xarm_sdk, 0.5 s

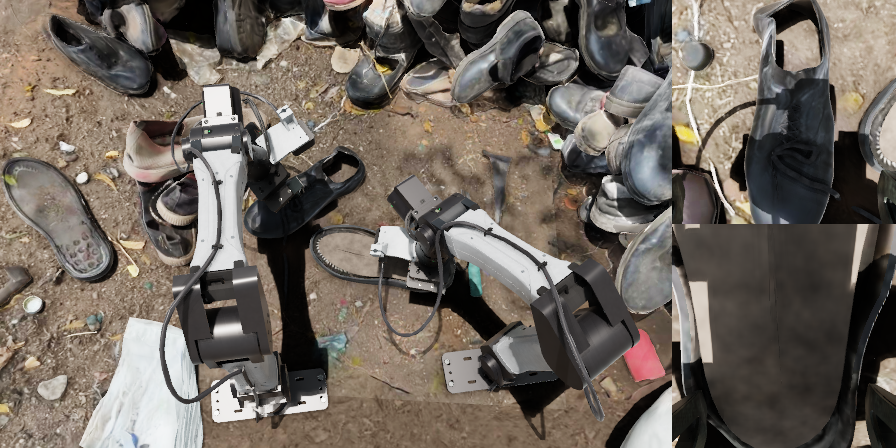R 195 -101 32, 1 -2 -100, 95 -30 2, 80. L 361 140 143, 23 -40 -89, -87 -50 0, 97. Camera -64 93 1063, 33 -4 -94, -12 -99 0
right.set_servo_cartesian([194.9, -101.2, 32.0, 179.0, 0.8, 72.7])
right.set_gripper_position(694)
left.set_servo_cartesian([360.7, 140.5, 143.2, 179.7, -27.4, -60.0])
left.set_gripper_position(837)

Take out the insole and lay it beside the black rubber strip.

right.set_servo_cartesian([195.9, -100.2, 21.9, 178.6, 0.8, 72.7])
right.set_gripper_position(651)
left.set_gripper_position(848)
